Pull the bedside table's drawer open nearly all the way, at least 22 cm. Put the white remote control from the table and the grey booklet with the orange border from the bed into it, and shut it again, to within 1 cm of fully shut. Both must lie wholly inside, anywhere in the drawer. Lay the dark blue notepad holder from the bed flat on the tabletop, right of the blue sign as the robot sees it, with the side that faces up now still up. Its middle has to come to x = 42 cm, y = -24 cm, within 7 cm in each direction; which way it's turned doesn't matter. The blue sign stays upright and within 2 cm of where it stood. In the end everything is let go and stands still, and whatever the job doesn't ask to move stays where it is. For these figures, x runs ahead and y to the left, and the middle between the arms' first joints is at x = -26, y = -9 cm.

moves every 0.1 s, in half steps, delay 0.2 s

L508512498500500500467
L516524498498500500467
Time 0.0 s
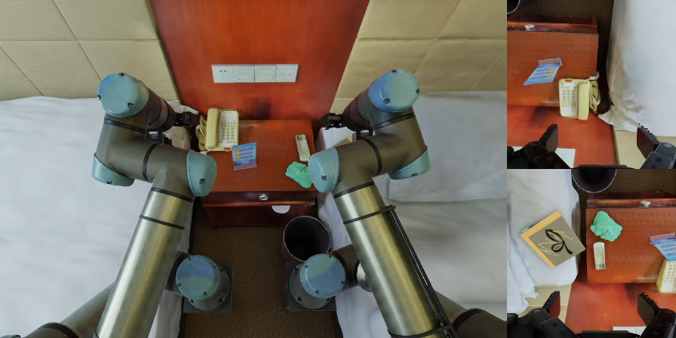C559 R566651381501588547400500502087 L444647380500586551400502497088

L539556493496500501468
L555578491494500499484
L579610486492502500500
L587624486490502500500
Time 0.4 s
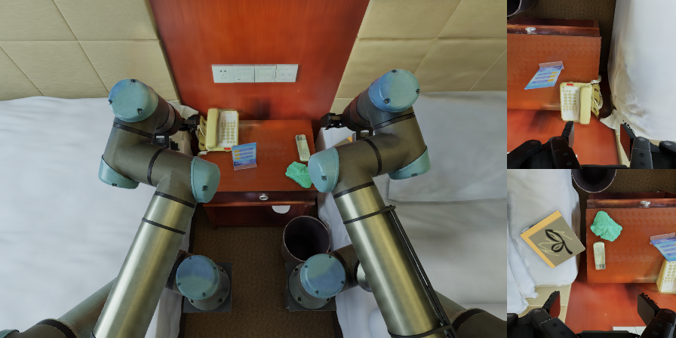C559 R566651381501588547400500502087 L450656379500587549400502497055

L595634484490502502500
L595636484490500500500
L595636484492500500500
L595636484490502500500
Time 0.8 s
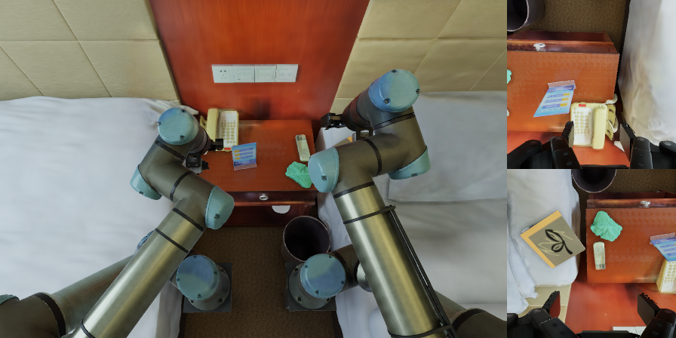C559 R566651381501588547400500502087 L467679376500590543400501498055

L595636486490502502500
L597636486490502502500
L595636484490500500500
L595636484490500500500
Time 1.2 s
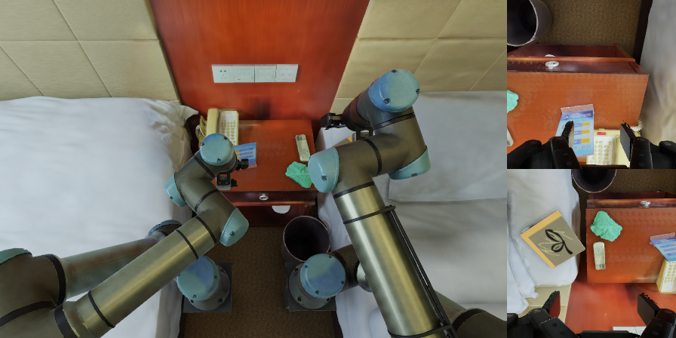C559 R566651381501588547400500502087 L484704374500593538400501499055

L593638485490500500500
L591640487490502502500
L579644494490502502500
L566646501490502500500
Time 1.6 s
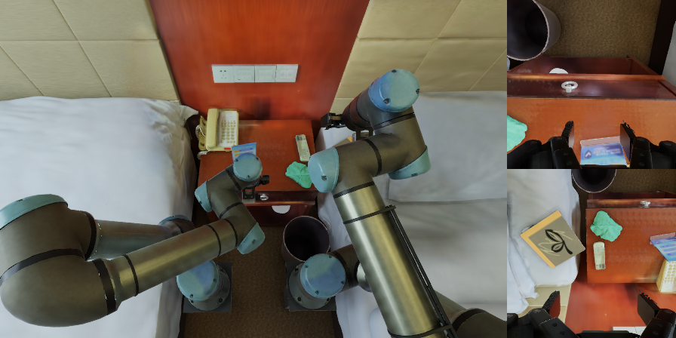C559 R566651381501588547400500502087 L501728371500595532400501499055

L547636508492500500500
L536624512494500499500
L521588512
L512560507496500501500
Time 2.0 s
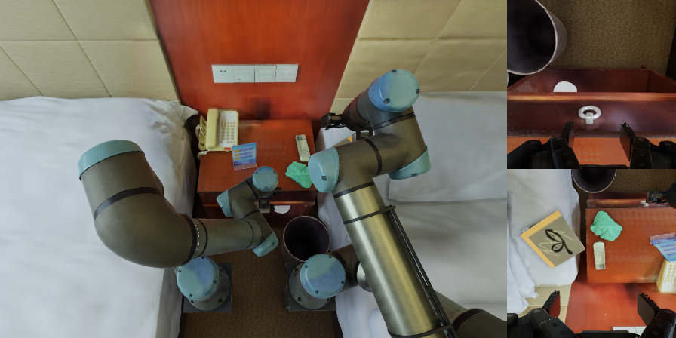C559 R566651381501588547400500502087 L511753372500596527400501499055

L505524503
L502510501
hold
hold
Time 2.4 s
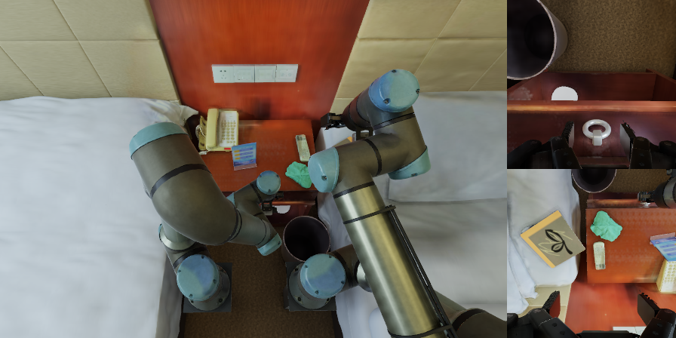C559 R566651381501588547400500502087 L513761373500597525400500499055

hold
L499512506
L498522511
L497536515
L497538515
L497538515
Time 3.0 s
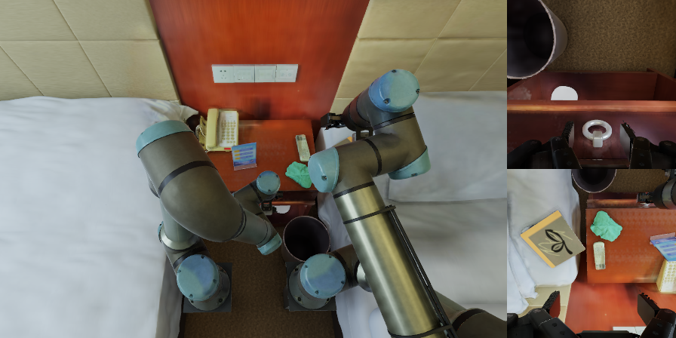C559 R566651381501588547400500502087 L513764374500597526400500499055

L499534515
R500512508498500500484 L499520506500500500479
R500524516496498499484 L500510500500500500479
R497558540487498499485 L499500496500500500479
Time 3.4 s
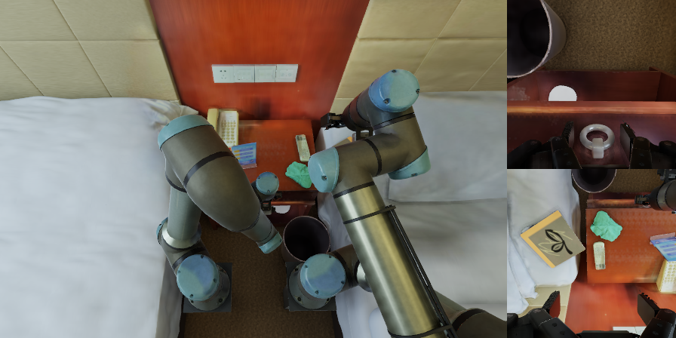C559 R566652381501588547400500502087 L513770377500597526400500499055

R497580558482496500500 L499500496500500500494
R498610579475496500500 L501500494500500500494
R497620585473494500500 L500500492500500500494
R496630589473494498500 L499500488
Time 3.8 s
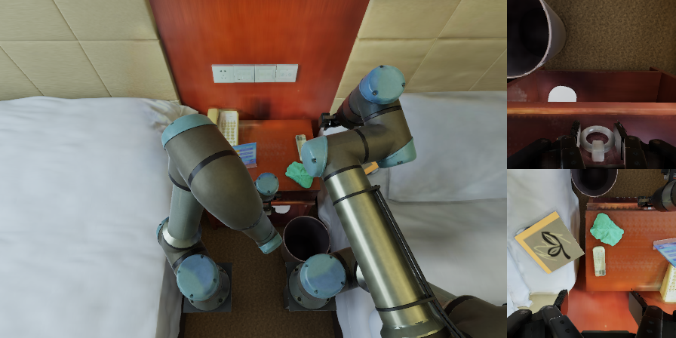C559 R566664391500593538400500500071 L512770376500597526400500499041

R497628591473494500500 L500500484
R497626591473494500500 L499500469
R497624591471494500500 L500500457
R494626590473494498500 L500500447
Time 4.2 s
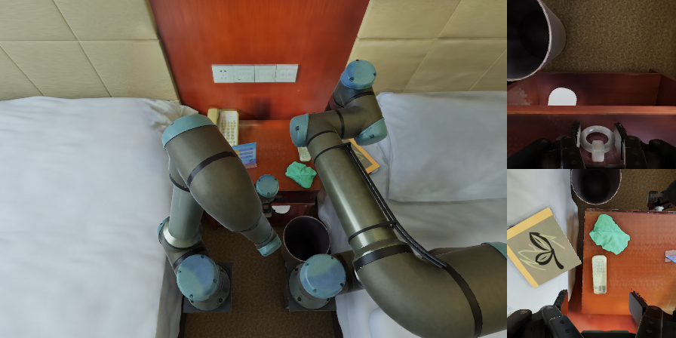C559 R565688407500598521400501496071 L512770374500597526400500499041

R494626590475494498500 L499500445
R488634579479496499500 L499500445
R484636572484496500500 L500500447
R478630554490498500500 L499500461
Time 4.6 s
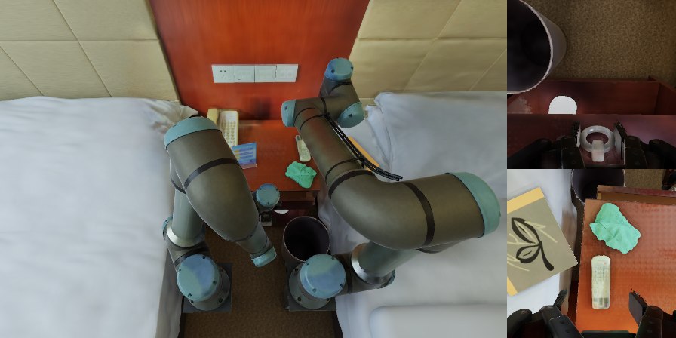C559 R564711423500600505400501492071 L513770364500597526400500499041

R475618545494498501500 L500500473
R479584525 L499500488500500500516
R485560516 L499500494500500500516
R493526506 L500500498500500500516
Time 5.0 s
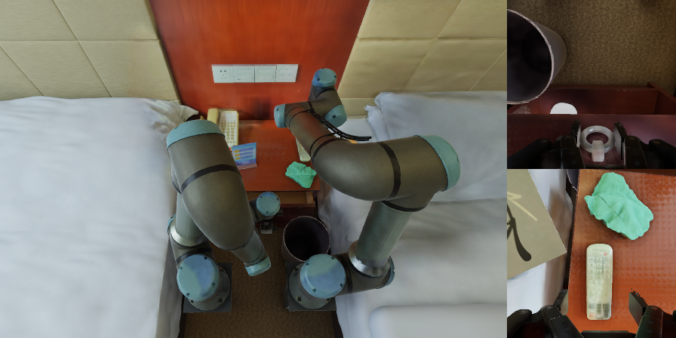C559 R560732431500600500400500491071 L513770358500597526400500499041

R496514501 L500500500500500500506
hold
hold
hold
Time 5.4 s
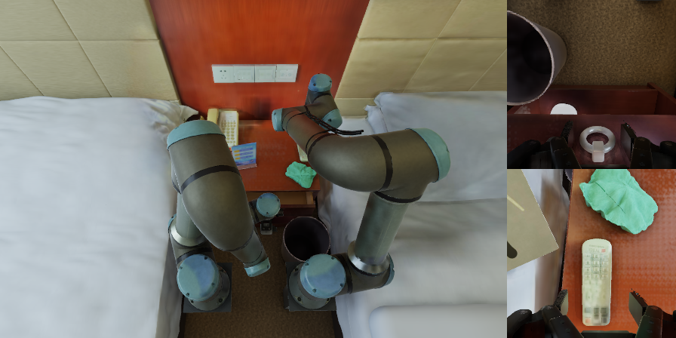C559 R559736432500600500400500491071 L513770358500597526400500499056

hold
R500514500 L500490498
R500528500 L500480498496500501500
R500552498 L499452496492500502500
R500566498 L501434496488500503500
R500566498 L501420514482500502500
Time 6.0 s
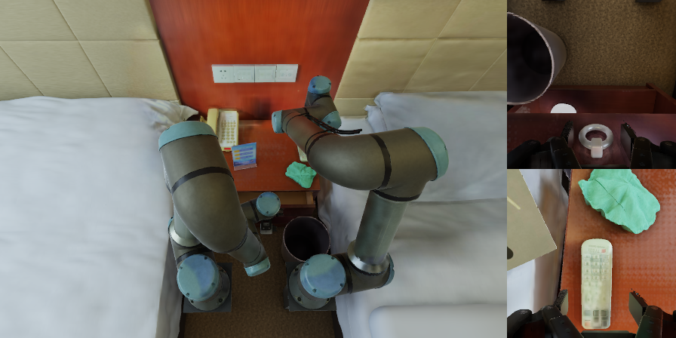C559 R559740432500600500400500491071 L512767358499597523400499499056

R498558500 L502424534478500503500
R500544498 L502454569476500502500
R500540498 L500486586478500503500
R500522498 L498534570481498505500
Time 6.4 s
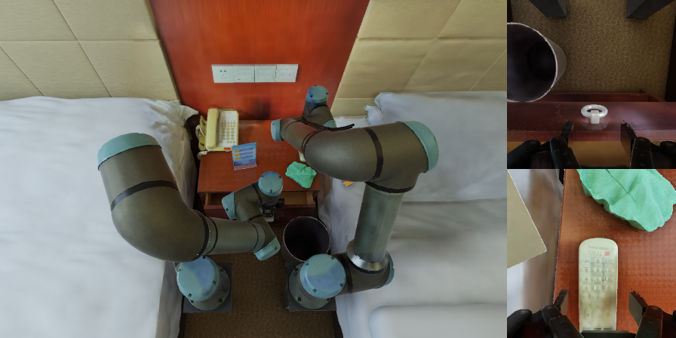C559 R559750432500600500400500491071 L513753363498599511400498500056

R500512500 L499554541484498504500
R500502500500500500460 L499568504490500502500
R500502500500500500460 L501562496494500501500
R500500500500500500460 L500540471
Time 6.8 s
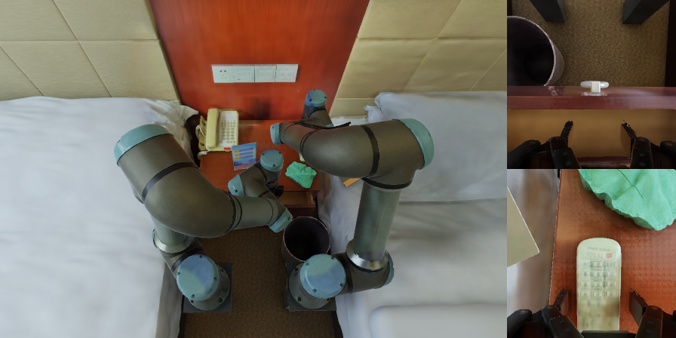C559 R559753432500600500400500491071 L512761373496600501400496499056

R500500500500500498460 L499520459
R500500500500500498460 L500504438499500502500
R500500500500500500460 L500500430501500504500
R500500500498500500460 L501500416499500506500
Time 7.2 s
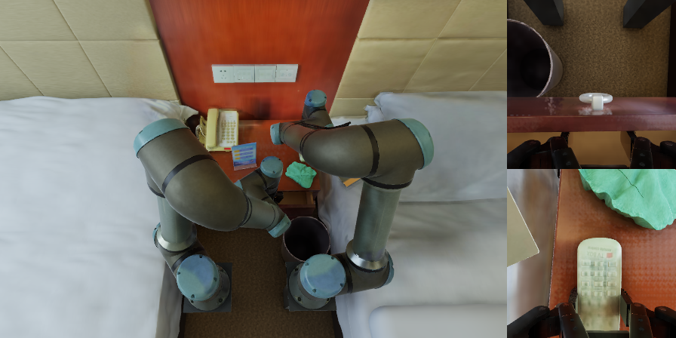C559 R559753432500600500400500491047 L512766366495600500400495499056

L499500414
L500500412499500506500
L500500410
L500500410499500506500
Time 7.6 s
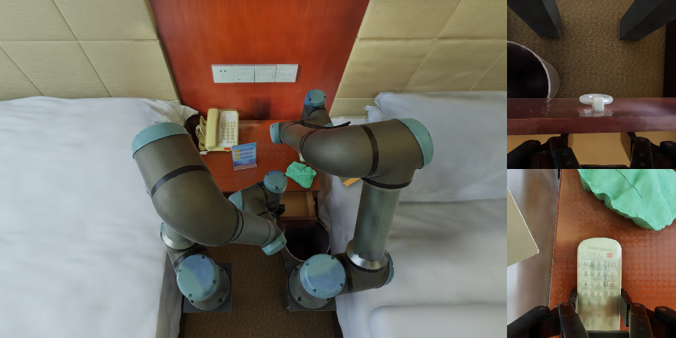C559 R559753432500600500400500491047 L512766351492600500400492499056

L500500410499500506500
L500500414499500506500
L499500418
L499502441501500504500
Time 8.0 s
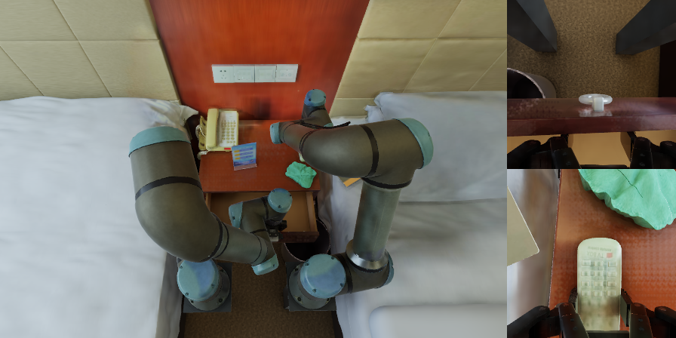C559 R559753432500600500400500491047 L513766335488599500401488499056

L499500459
L500500482
L498500492
hold
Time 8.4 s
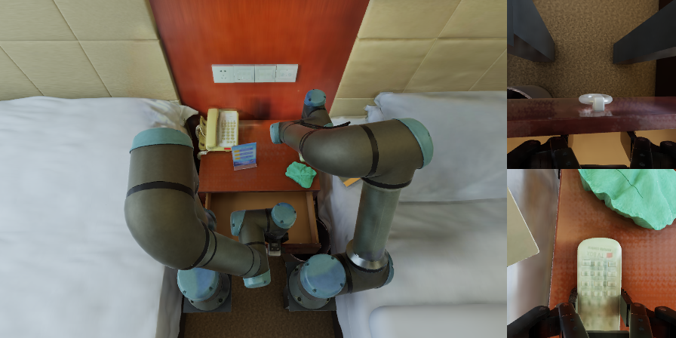C559 R559753432500600499400500491047 L513766326486599500401486499056

hold
R500488498 L498488500
R501476496 L497476503
R501438487 L494442512
R500410484 L493418516
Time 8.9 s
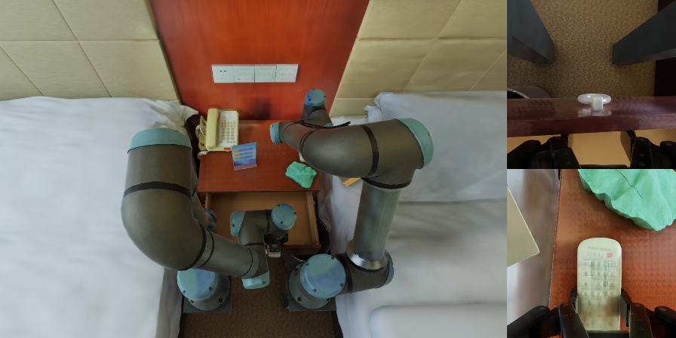C559 R559752431500600499400500491047 L512764326486599500401486499056

R499400443502502501490 L461402536501500496500
R499412406502504501490 L428408552503500493500
R487446365502506500490 L391426569504500491500
R477472356502506500490 L381442571506500490500
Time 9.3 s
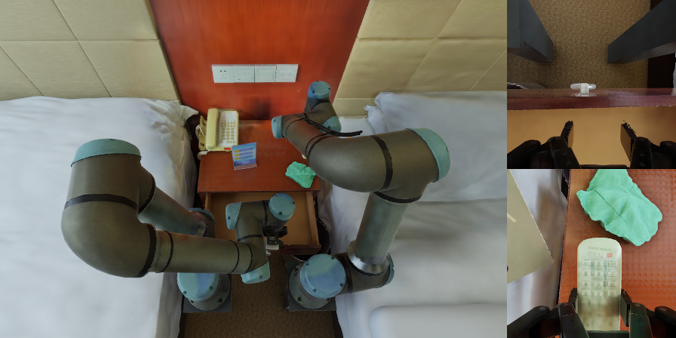C559 R559737422500600499400500492047 L505749332488599500401488499056

R441498362 L371452571506500490500
R416502376500504500490 L368452568506500492500
R387508395 L367452562506502492500
R380510401500504500490 L366450560506502492500
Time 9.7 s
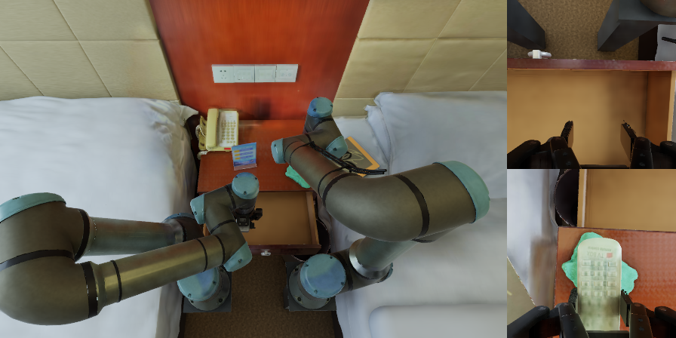C559 R550734397500600500400500495047 L483739344493600504400493499056

R375512406 L365448556507500494500
R375510404502504501490 L362446553507500494500
R377512403 L364442544507500494500
R375514404500504500490 L363438538507500494500
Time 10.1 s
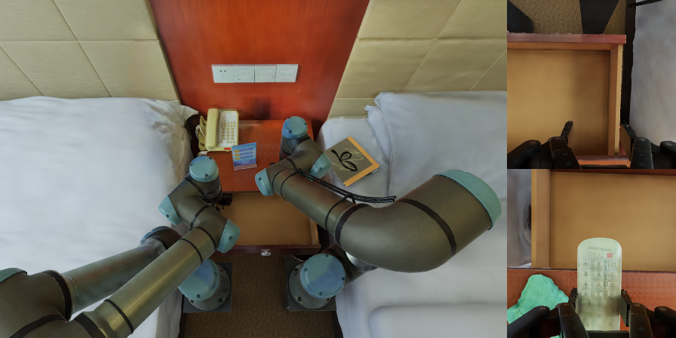C559 R528736380500600500400500497047 L458730355497600508400497499056

R376524408 L368428531507500496500
R374532410 L366422525506500499500
R380552417 L371416518506500501500
R385568422 L374412513506500501500
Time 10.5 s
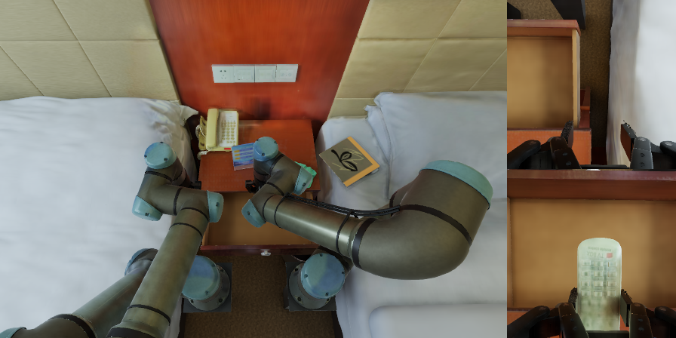C559 R506740363500600500400500499047 L434718361500599512400500500056

R418600447 L391422509506500501500
R445624466 L405432506506500499500
R477634489 L437456504
R484628493 L457470502
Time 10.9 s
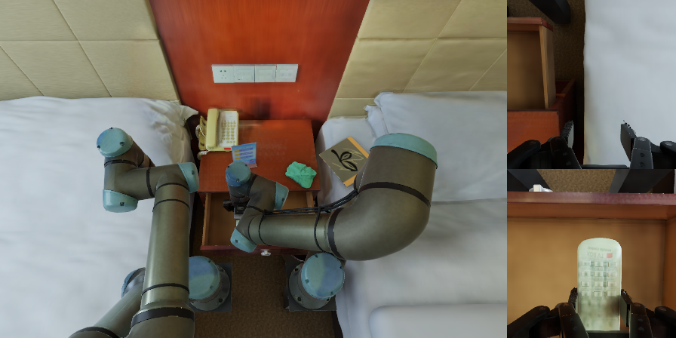C559 R489756352500600500400500499047 L413703362500599516400500500056

R494600499 L484488502
R495578497 L492494502
R498548499
R500538498
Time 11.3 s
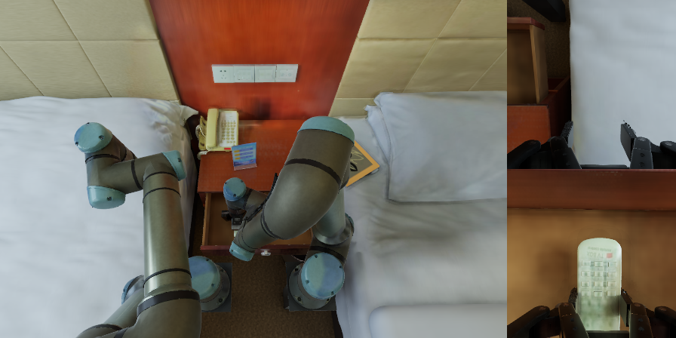C559 R487776352500600500400500499047 L408700363500599517400501500056

R500518500500500500520
R502508500500500500520
R500498500500500502520
R500498500502500501515
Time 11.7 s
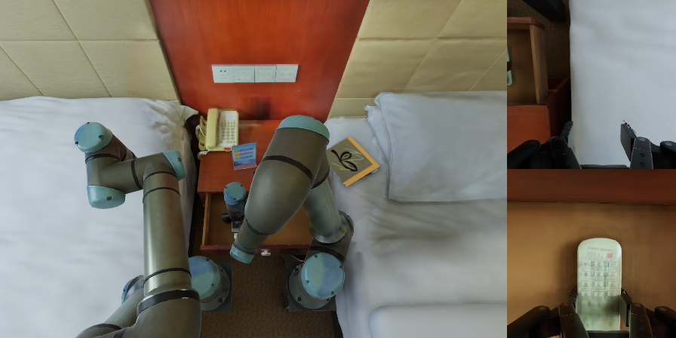C559 R487781351500600499400500499052 L408699363500599517400501500056

hold
hold
hold
hold
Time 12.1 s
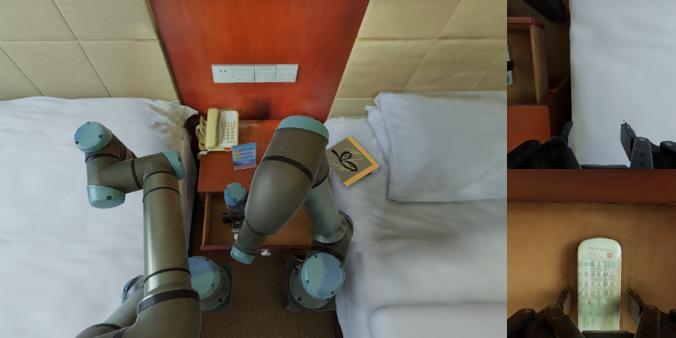C559 R487781351500600500400500499067 L408699363500599517400501500056

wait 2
R500486500
R502474500
R504438501
R506414501
R511374504500500498500
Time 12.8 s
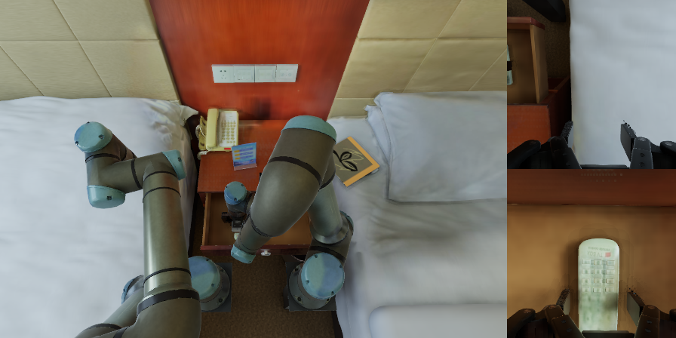C559 R487776351500600500400500499067 L408699363500599517400501500056

R516358507
R545358526501496487512
R572376545501494479512
R604406566503490469512
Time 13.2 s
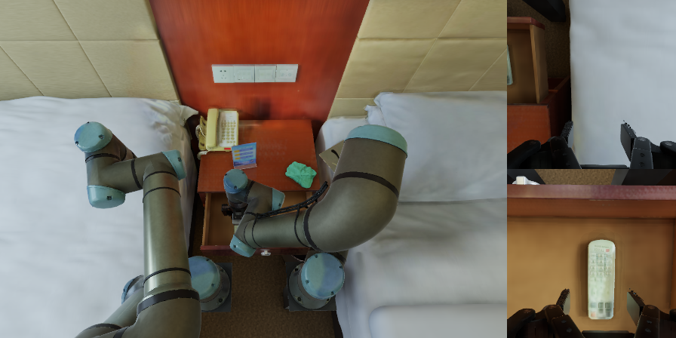C559 R491752352502600500400502499067 L408699363500599517400501500056

R616428576504490464500
R628446583505488460500
R626446584505488458500
R630448581505486458500
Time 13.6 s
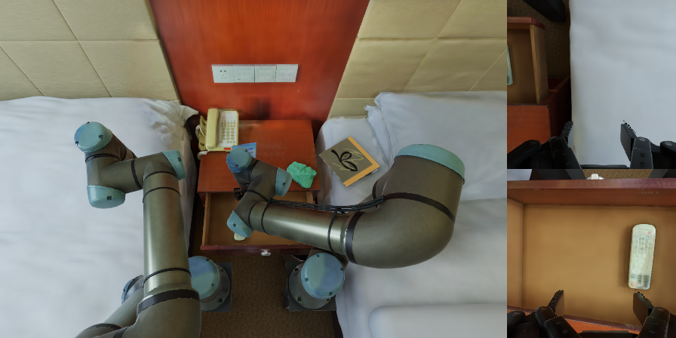C559 R511738365524597503403525493079 L408699363500599517400501500056

R631452578505486458500
R640462570507482459500
R644468563509480459500
R653480549511476458500
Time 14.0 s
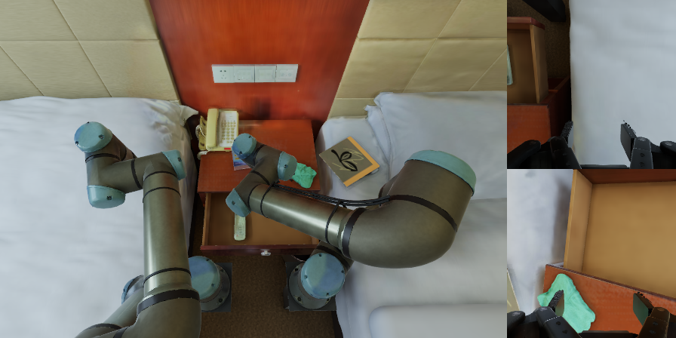C559 R535729380548587510414549486079 L408699363500599517400501500056

R656488542511474458500
R658496533513472458500
R655498532513472458500
R629516534514474462500
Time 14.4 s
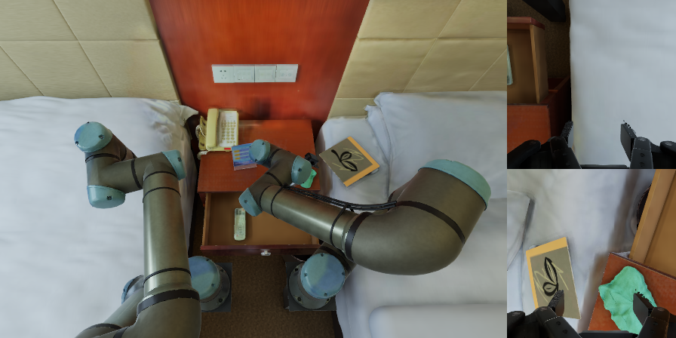C559 R564726388566571525433571477079 L408699363500599517400501500056

R603536536513476466500
R558544530509484475500
R533536519507490484500
R507518511503496493500
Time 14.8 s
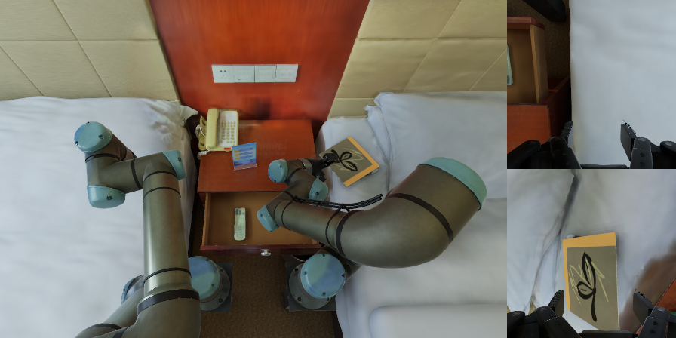C559 R584731394575552541454585475079 L408699363500599517400501500056

R505508503
hold
hold
hold
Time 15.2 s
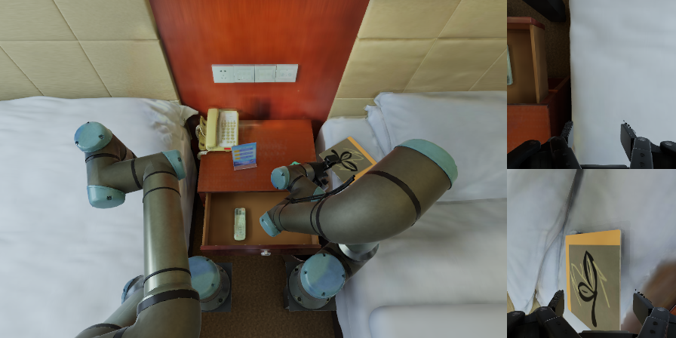C559 R585733395575550543457587476079 L408699363500599517400501500056

hold
R510508506
R521516512
R533526519
R539528520
R537526518
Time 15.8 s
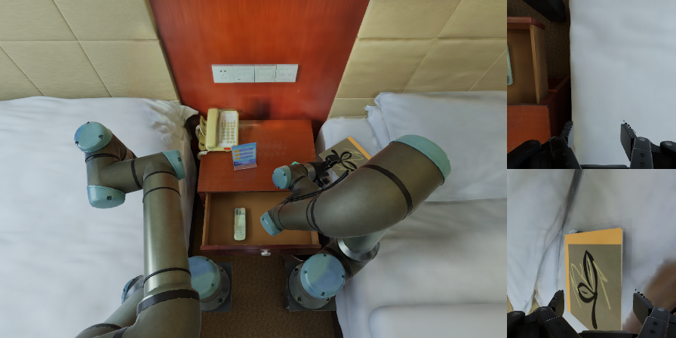C559 R588735397575550543456587476079 L408699363500599517400501500056

R533522517
R526518514
R526518513
R514510507
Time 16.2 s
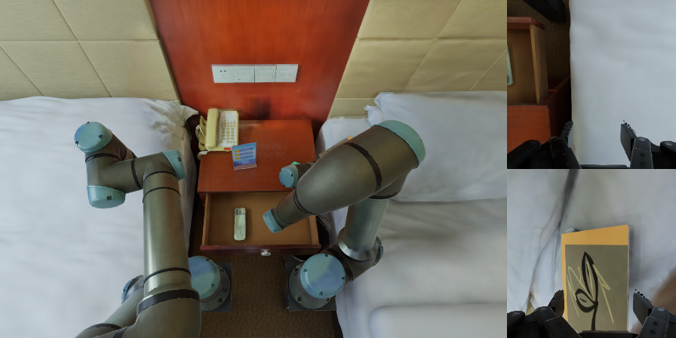C559 R594739401575550543456587476079 L408699363500599517400501500056

R507504503
hold
hold
hold
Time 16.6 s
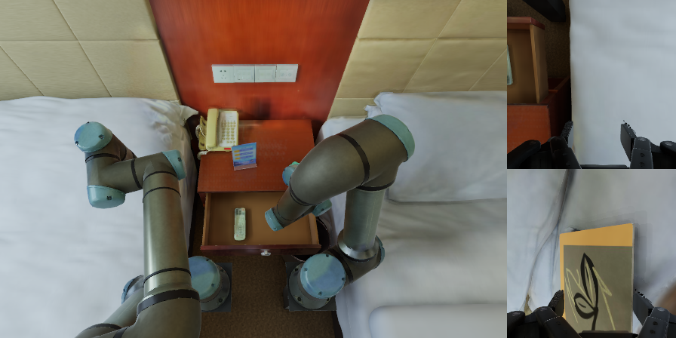C559 R596741401576550543457587476079 L408699363500599517400501500056

R498498500500500500460
R498494500500500500460
R498490499500500500460
R496486499500500500460
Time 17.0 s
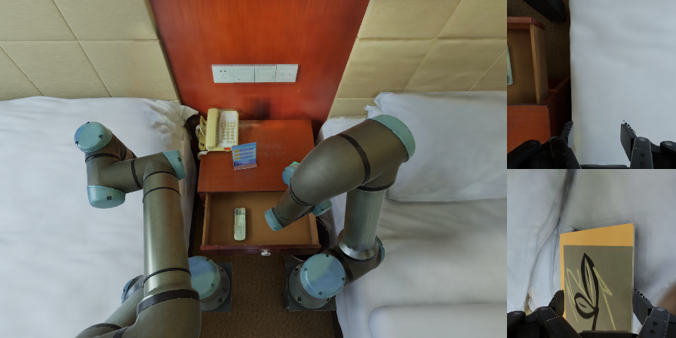C559 R596740401576550542457587475062 L408699363500599517400501500056

R496484499500500500460
R495484497500500500460
R496482499500500500474
R496484499500500500489
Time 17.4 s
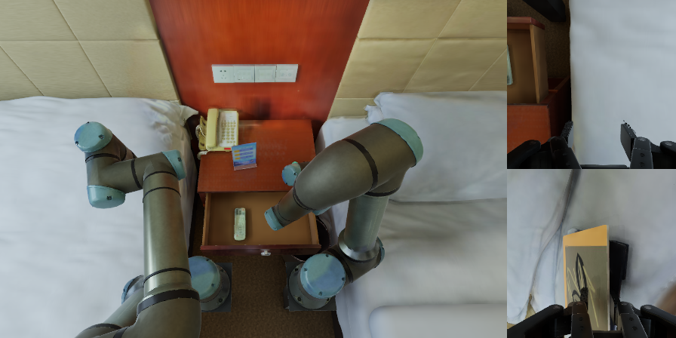C559 R595738401576550542457587475010 L408699363500599517400501500056

R496484499500500500490
R495484497500500502490
R496480499
R496476499
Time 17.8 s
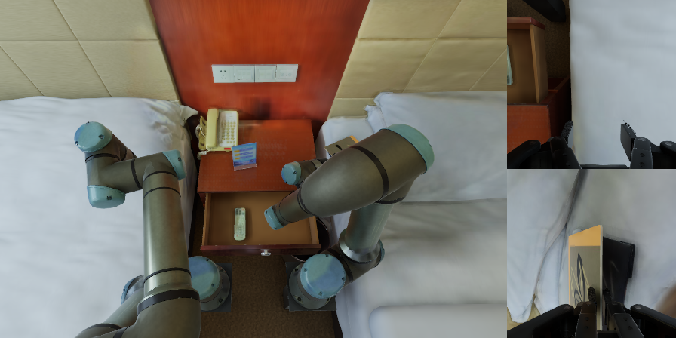C559 R594735401576550542457587475009 L408699363500599517400501500056

R499450502
R499424504
R501402506
R503396505500500500494
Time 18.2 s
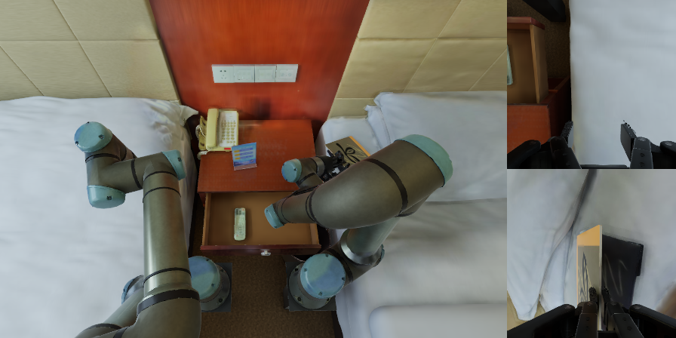C559 R594726401575550542456586475006 L408699363500599517400501500056

R503418503500500500495
R503444503
R500478502
R500490502
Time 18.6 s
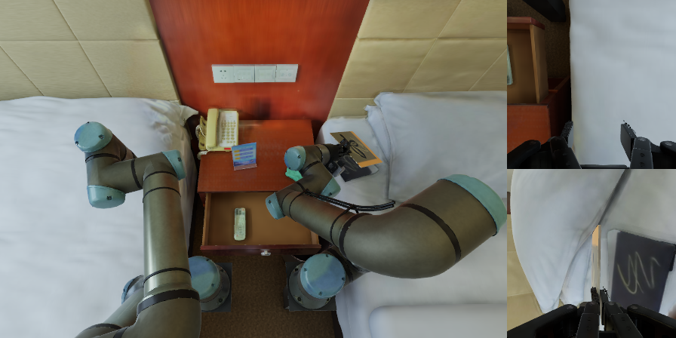C559 R594712401575550542456586475004 L408699363500599517400501500056

hold
hold
R490496494500504502496
R480492486499506504496
R452480468496516511496
